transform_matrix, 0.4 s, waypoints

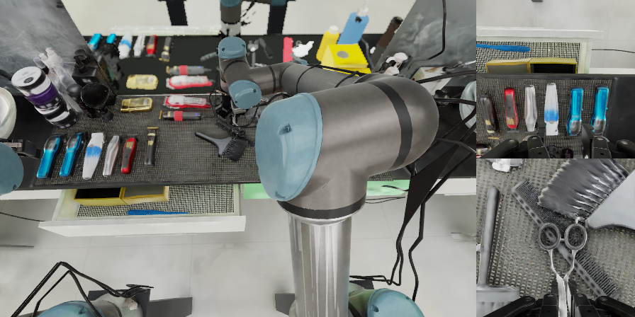R 637 -16 14, 0 0 -100, -21 98 0, 14. L 372 490 237, 34 0 -94, 0 100 0, 46. Camera 62 -6 747, 48 -3 -87, -4 -100 1
right matrix: -0.979 -0.206 0.002 0.637 -0.206 0.979 -0.001 -0.016 -0.001 -0.001 -1.000 0.014; gripper: 0.014
left matrix: -0.940 -0.001 0.342 0.372 -0.001 1.000 0.002 0.490 -0.342 0.002 -0.940 0.237; gripper: 0.046

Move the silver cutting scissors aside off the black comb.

right matrix: -0.936 -0.351 0.000 0.604 -0.351 0.936 -0.001 -0.019 0.001 -0.001 -1.000 0.054; gripper: 0.000
